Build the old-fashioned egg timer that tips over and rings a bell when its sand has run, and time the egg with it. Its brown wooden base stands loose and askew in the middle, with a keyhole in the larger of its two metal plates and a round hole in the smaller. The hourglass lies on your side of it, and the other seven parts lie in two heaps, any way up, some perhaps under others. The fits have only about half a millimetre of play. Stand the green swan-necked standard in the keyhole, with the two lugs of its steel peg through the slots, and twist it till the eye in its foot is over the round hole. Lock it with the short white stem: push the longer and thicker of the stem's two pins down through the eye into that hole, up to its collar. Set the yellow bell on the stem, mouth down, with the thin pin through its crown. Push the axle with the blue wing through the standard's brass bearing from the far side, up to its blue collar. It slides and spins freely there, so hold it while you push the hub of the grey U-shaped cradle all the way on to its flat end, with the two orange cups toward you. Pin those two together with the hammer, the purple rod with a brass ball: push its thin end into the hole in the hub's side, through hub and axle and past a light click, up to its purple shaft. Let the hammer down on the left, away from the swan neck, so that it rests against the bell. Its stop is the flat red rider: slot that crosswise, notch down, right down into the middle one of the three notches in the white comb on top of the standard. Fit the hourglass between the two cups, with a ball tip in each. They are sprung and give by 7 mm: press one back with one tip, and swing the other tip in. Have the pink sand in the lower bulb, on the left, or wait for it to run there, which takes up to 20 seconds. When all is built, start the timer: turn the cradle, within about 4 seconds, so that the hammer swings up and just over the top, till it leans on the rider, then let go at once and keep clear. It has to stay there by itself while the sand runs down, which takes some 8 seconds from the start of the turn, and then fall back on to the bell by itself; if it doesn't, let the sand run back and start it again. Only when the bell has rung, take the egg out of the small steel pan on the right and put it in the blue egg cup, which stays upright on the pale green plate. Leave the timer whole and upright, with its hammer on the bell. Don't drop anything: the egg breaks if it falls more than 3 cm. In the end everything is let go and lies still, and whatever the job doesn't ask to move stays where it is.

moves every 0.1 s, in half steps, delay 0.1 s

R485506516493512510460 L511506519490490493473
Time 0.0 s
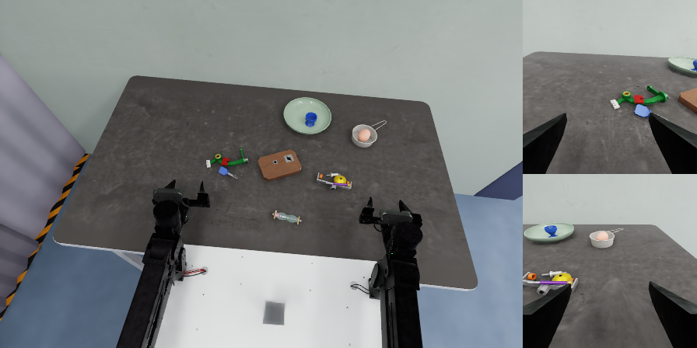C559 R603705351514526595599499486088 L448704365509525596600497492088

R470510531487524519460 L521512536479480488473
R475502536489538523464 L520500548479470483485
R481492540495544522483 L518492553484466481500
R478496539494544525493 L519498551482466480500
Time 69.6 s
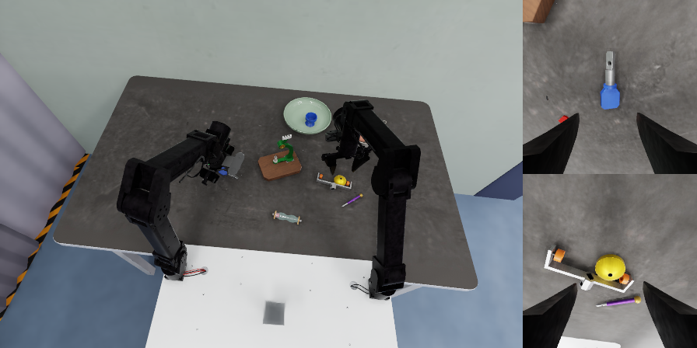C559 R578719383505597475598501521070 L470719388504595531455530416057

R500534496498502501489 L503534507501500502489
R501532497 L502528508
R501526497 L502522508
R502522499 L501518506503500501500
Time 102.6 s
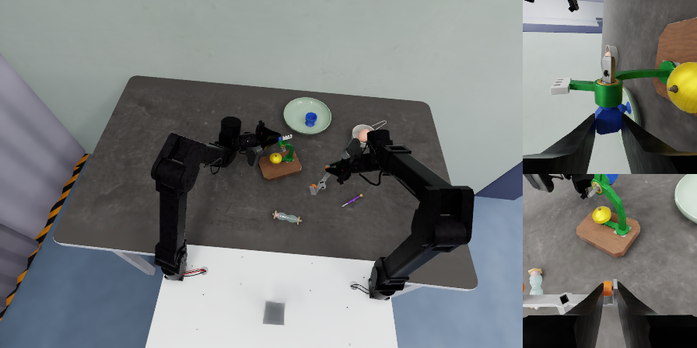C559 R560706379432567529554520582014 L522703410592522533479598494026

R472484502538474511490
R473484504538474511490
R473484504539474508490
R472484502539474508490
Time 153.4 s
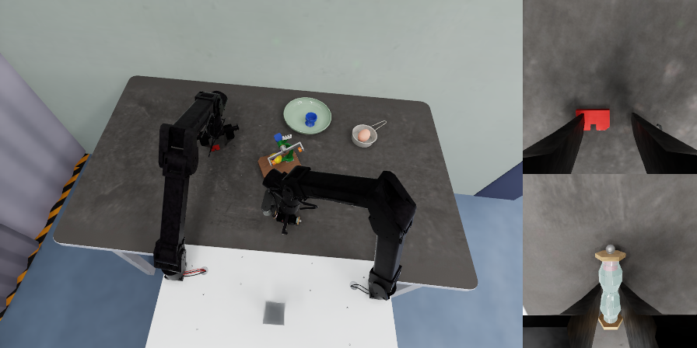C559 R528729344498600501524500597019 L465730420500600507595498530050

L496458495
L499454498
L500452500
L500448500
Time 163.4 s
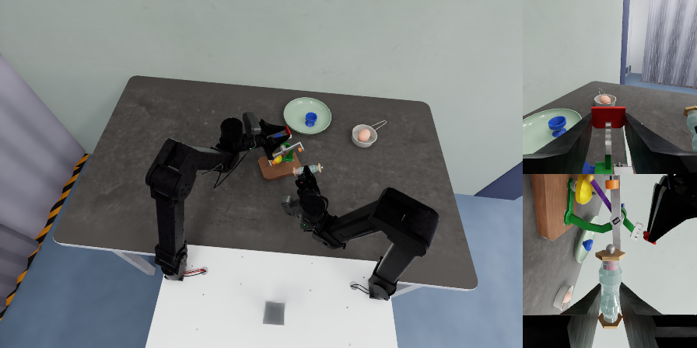C559 R543697374504508600465407509019 L528687402595500531531500405034

L498494501504500489490
L500492500
hold
hold
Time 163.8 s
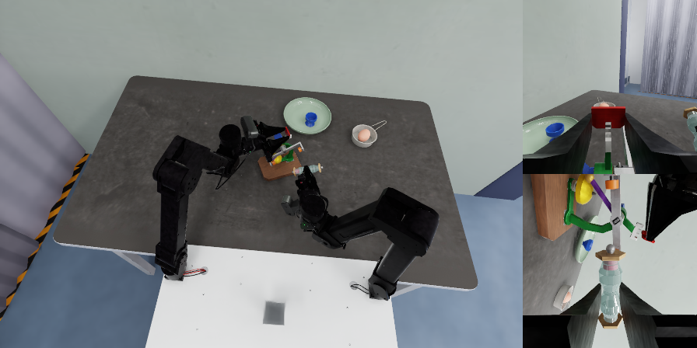C559 R543697374504508600465407509019 L527687402595493530530500405034

L500504500
L500508500
L500510500
L500514500
L500516500
L501518502
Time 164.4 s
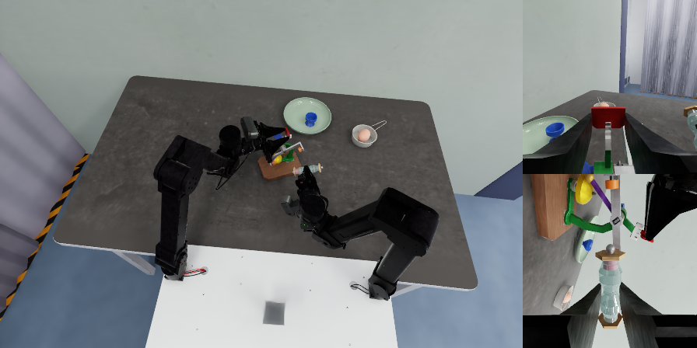C559 R543697374504508600465407509019 L527688402595492530530500405034

L501520502
L500520500
L500516500
L500516500
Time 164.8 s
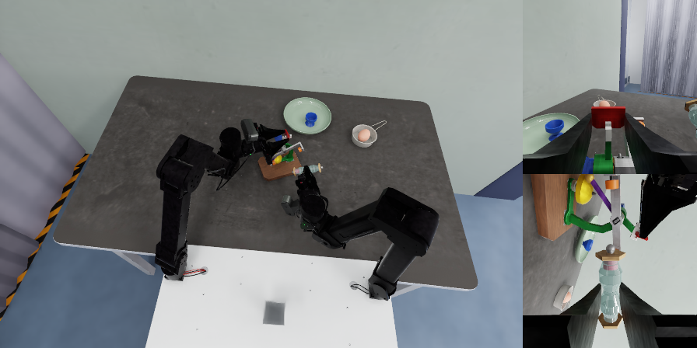C559 R543697374504508600465407509019 L527690402595493530530500405034

L500512500
L500508500
L500506500
L500506500
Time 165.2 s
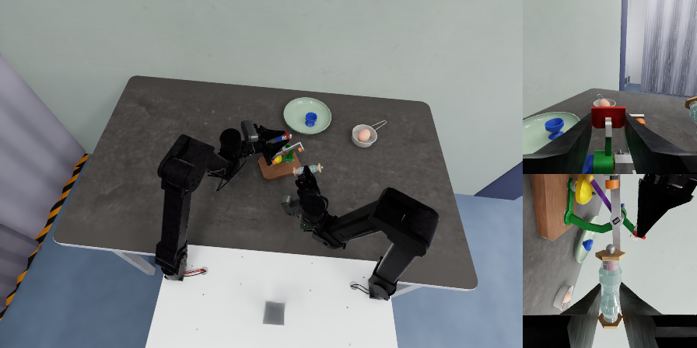C559 R543697374504508600465407509019 L527692402595492530530500405034

L500504500
L500504500
L500504500
hold
hold
L500504500
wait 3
L500504500498502501514
L500502500498502501513
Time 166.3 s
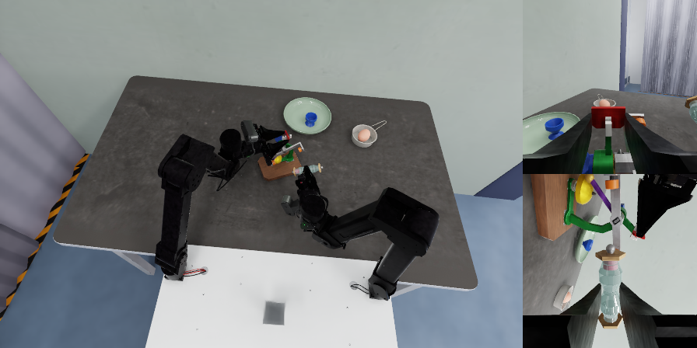C559 R543697374504508600465407509019 L527692402595492530530500405035

L500502500498500501510
L500492500
L500490500
L500490500
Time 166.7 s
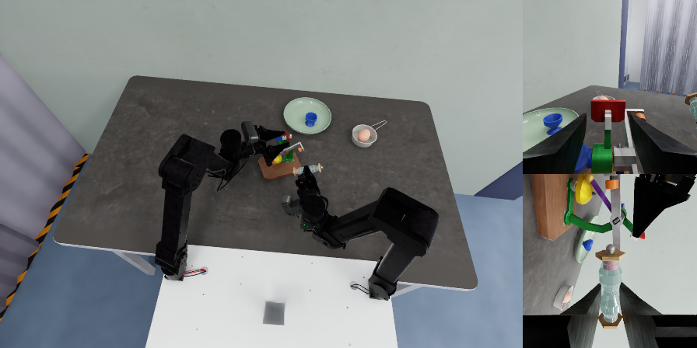C559 R543697374504508600465407509019 L527693402595494530530498405046

L500492500
R480510518 L482494495
R457520535 L466496489
R455522536 L465498490502498499500
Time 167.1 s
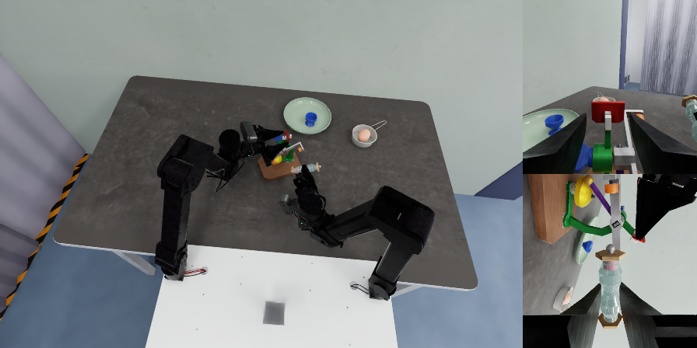C559 R540698376504508600465407509019 L525693401595493531531499405046

R461516540 L458504484500494504500
R464514545502500504500 L446510479495492509500
R471510547 L434516477491486515523
R480506542 L432522476489482518523
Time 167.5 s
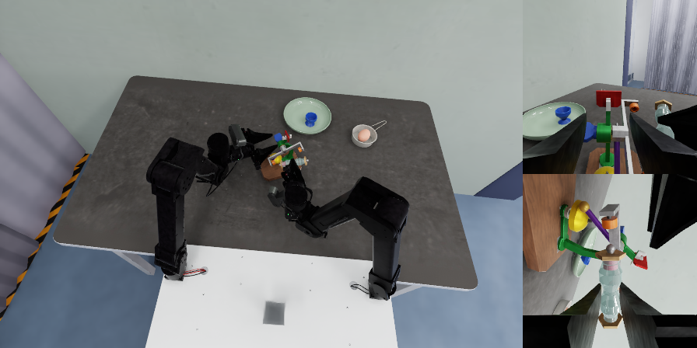C559 R532701384504508600466406509019 L516693398594497535535498406051

R490504527 L456518485491486515513
R496506511 L455520488491484518500
R499508503 L442524480488480521500
R498506501 L453520484492484517500
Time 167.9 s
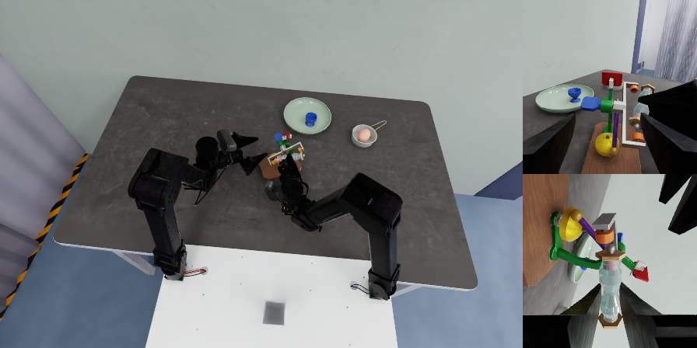C559 R530701389504508600467406509019 L506695393589509544544496410069

R498504501 L451524485491484518500
L440526479488480521500
L451520485491484518500
L455522483490486516500
